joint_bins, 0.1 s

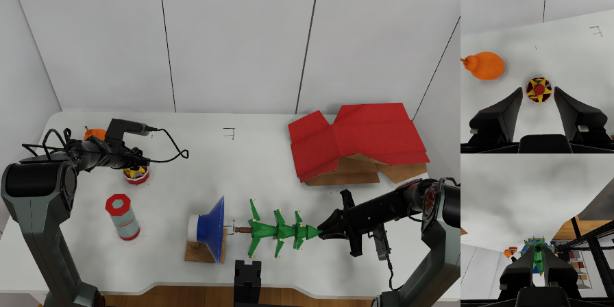R joints -16 96 -36 51 60 39, 221 -209 97, -1 71 -70, -100 1 3, 13. L joints 5 107 -56 -41 12 54, 438 300 94, 57 -11 -82, -21 -98 -1, 60. Camera -235 9 980, 62 1 -79, 2 -100 0

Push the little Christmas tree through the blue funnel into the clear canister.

128 128 128 128 128 128 0 127 116 138 136 129 118 224
